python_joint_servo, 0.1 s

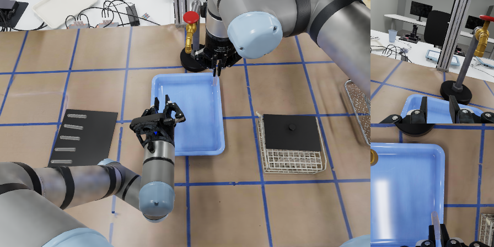R joints 104 -70 80 -102 -91 11, 590 -97 240, 0 0 -100, 4 -100 0, 10. L joints -121 -124 -128 55 120 -23, 527 64 193, 96 1 -26, 8 -97 24, 31. Camera 176 -17 806, 41 2 -91, -2 -100 -3
right.servo_j([1.808, -1.214, 1.400, -1.774, -1.583, 0.193])
right.gripper.move(0.010)
left.servo_j([-2.108, -2.162, -2.236, 0.956, 2.095, -0.404])
left.gripper.move(0.031)

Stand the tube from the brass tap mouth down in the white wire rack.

right.servo_j([1.706, -1.392, 1.639, -1.840, -1.580, -0.254])
right.gripper.move(0.000)
left.servo_j([-1.889, -1.814, -2.457, 0.520, 1.840, -0.755])
left.gripper.move(0.030)
